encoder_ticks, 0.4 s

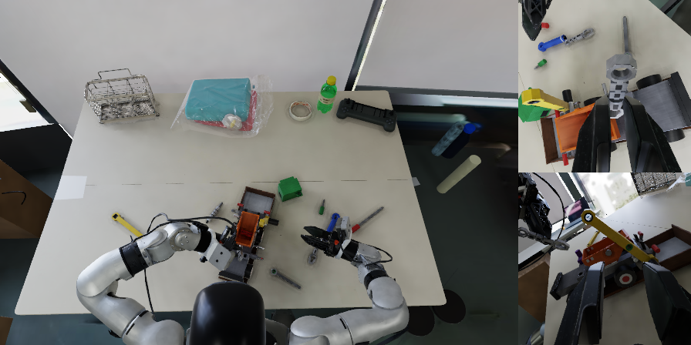R joints -43 -83 83 14 112 -22 73, 276 -179 128, 42 91 0, 81 -37 -45, 29. L joints -83 73 -72 -26 -36 2 -50, 223 7 159, -5 -71 -70, -72 51 -47, 11. Camera -5 -37 995, 48 -2 -88, -3 -100 1
1554,1101,2997,2206,3326,1798,2883,29,1101,2879,1229,1755,1638,2075,1480,11

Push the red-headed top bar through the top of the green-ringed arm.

1554,1101,2997,2206,3326,1798,2883,30,1252,2692,1289,1976,1616,1955,1567,0
